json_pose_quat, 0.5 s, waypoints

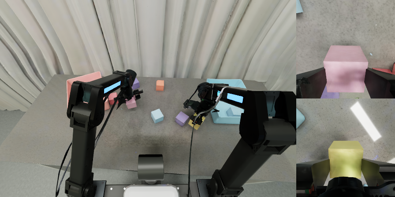R 327 -265 123, 0 0 -100, -73 69 -1, 53. L 463 122 122, 18 1 -98, -27 96 -5, 53. Camera -1 2 759, 60 1 -80, -1 -100 -2
{"right": {"position": [0.327, -0.265, 0.123], "rotation": [0.001, -0.395, 0.919, -0.003], "gripper": 0.053}, "left": {"position": [0.463, 0.122, 0.122], "rotation": [0.092, -0.139, 0.986, -0.010], "gripper": 0.053}}

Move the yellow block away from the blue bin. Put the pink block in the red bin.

{"right": {"position": [0.346, -0.076, 0.155], "rotation": [-0.006, -0.296, 0.955, -0.001], "gripper": 0.012}, "left": {"position": [0.495, 0.298, 0.201], "rotation": [0.094, -0.168, 0.981, 0.003], "gripper": 0.012}}
